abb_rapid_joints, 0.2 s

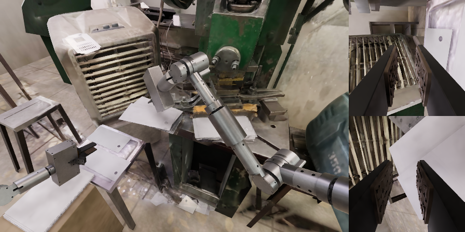R joints 157 -117 -87 -71 3 81 97, 660 99 129, 59 38 -71, -60 -37 -71, 22. L joints 74 39 -19 -103 81 42 -58, 530 353 -38, 82 -48 -31, -27 15 -95, 17. Torso joints 142. Base. Head 0 42. Camera 82 -2 544, 74 0 -67, -1 -100 0
T_ROB_R: MoveAbsJ [157.4,-116.6,-87.2,-70.6,3.3,80.7,97.3], vmax, fine, tool0;
T_ROB_R: g_MoveTo 22.5;
T_ROB_L: MoveAbsJ [74.0,39.1,-18.8,-103.4,81.4,41.8,-58.1], vmax, fine, tool0;
T_ROB_L: g_MoveTo 16.6;
Set_torso [142.0];
Set_base [0.0,0.0,0.0];
Set_head [0.0,41.9];

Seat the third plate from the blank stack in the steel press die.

T_ROB_R: g_MoveTo 22.0;
T_ROB_L: MoveAbsJ [73.5,39.7,-18.8,-103.0,82.1,42.0,-58.3], vmax, fine, tool0;
T_ROB_L: g_MoveTo 16.5;
Set_base [0.0,0.1,0.0];
Set_head [0.0,41.8];
